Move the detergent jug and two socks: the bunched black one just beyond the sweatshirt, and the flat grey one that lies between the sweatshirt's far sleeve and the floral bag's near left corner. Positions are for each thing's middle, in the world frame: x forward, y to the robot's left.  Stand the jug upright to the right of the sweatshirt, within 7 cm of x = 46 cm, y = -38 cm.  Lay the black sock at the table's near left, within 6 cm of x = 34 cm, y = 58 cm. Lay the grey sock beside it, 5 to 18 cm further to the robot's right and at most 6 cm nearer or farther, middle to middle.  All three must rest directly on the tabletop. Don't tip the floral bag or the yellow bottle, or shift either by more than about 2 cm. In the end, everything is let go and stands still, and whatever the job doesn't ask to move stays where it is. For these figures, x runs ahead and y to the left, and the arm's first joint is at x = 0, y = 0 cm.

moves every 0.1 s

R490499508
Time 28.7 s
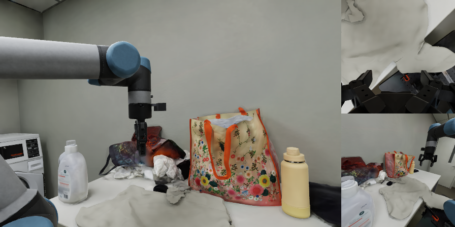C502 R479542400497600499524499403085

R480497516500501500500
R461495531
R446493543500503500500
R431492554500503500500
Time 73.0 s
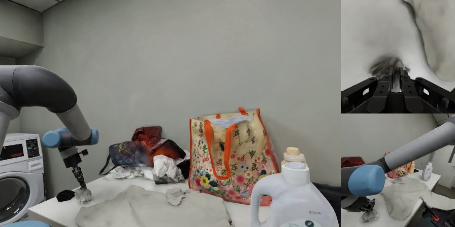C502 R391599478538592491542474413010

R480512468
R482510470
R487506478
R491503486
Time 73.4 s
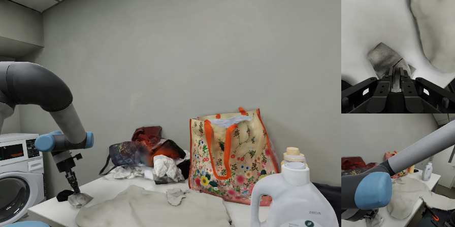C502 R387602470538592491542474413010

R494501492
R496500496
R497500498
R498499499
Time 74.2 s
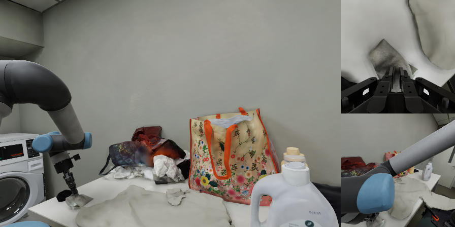C502 R386602469538592491542475413010

hold
R500500501500500500536
R500500501500500500536
R500499501500500500540
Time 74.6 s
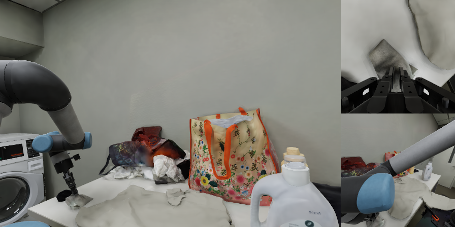C502 R386602469538592491542475413014

R501499501500500500540
R500490500500500500540
R500482500500500500540
R498466499502496502537
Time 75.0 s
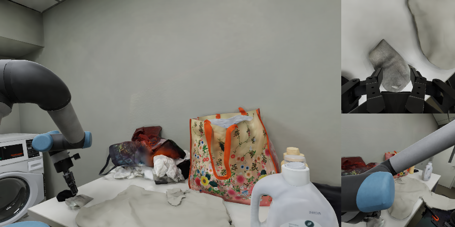C502 R386600469538592491542475413053

R495453498503492505536
R490441495506486509529
R486433493509481513515
R484430491510478515500
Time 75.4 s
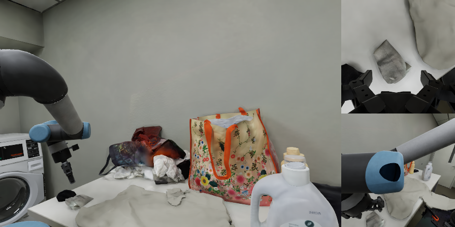C502 R384588468532595499551481416085

R483429490511476516500
R485437491510478515500
R488446491509480513500
R492462494506486509500
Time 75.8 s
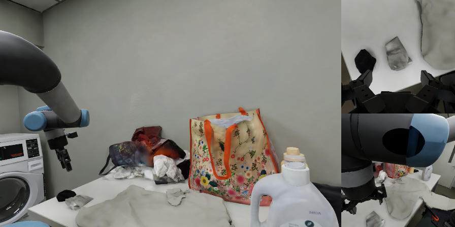C502 R380572466519598511568495426085

R496477496504491506500
R499488497502495503500
R500495498
R501498499
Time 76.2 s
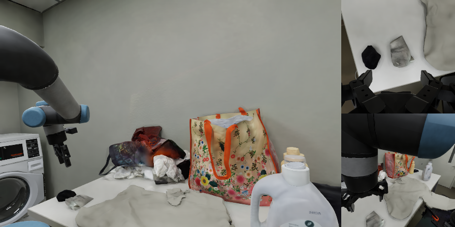C502 R379567465514598515572500431085

hold
hold
hold
hold
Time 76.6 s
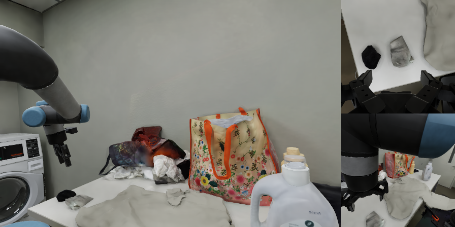C502 R379567465514598515572500431085

hold
hold
hold
hold
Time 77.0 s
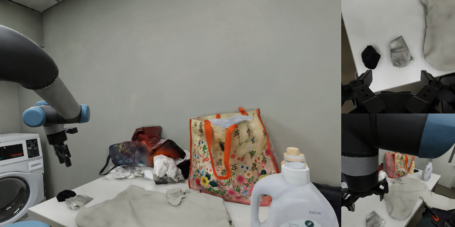C502 R379567465514598515572500431085

hold
hold
hold
hold
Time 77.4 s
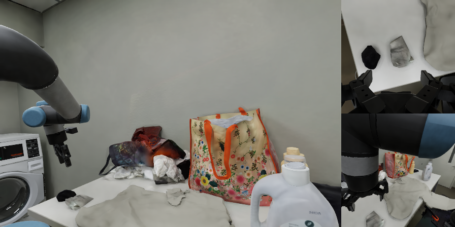C502 R379567465514598515572500431085

hold
hold
hold
hold
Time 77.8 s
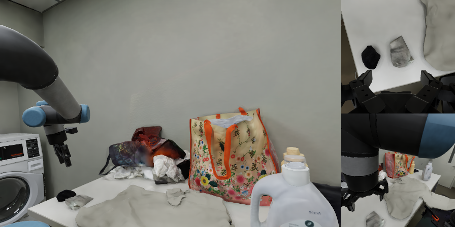C502 R379567465514598515572500431085

done
